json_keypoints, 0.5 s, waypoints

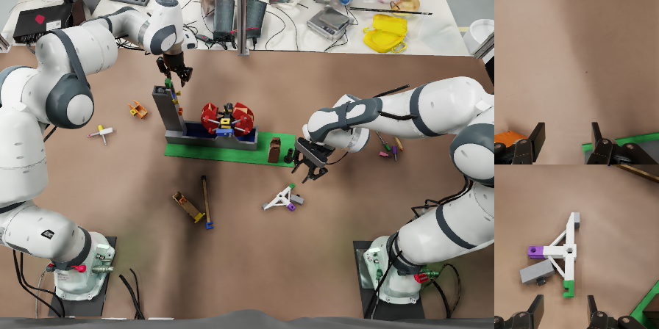R 278 -218 73, -34 37 -87, 73 68 0, 50. L 659 273 143, -2 10 -99, -33 -94 -9, 56. Camera -186 -5 1092, 45 -1 -90, 1 -100 2
{"right": {"points": [319.0, -262.0, 176.9, 253.0, -241.8, 72.8, 303.9, -194.3, 73.0]}, "left": {"points": [662.1, 260.3, 262.6, 647.0, 236.9, 139.9, 671.8, 308.6, 146.8]}}

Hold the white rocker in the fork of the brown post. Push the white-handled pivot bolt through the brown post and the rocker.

{"right": {"points": [319.1, -262.0, 176.7, 253.2, -241.6, 72.6, 303.9, -194.3, 72.8]}, "left": {"points": [632.7, 309.0, 257.7, 635.1, 291.0, 133.2, 626.0, 365.0, 145.2]}}
